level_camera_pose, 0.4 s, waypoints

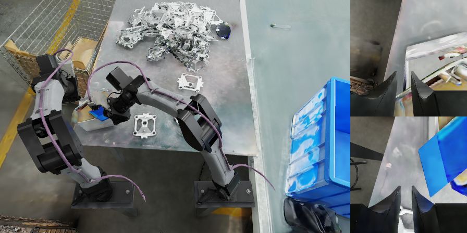R -224 767 403, -67 71 -21, -27 3 96, 14. L -392 749 498, -11 84 53, 98 0 19, 18. Camera 876, 2 87 49, 100 -2 0
R444692351433571479473503596014 L402687374489584553598500519018

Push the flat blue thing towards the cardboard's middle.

R442690350432569477470502595014 L402687375490584554598499518017
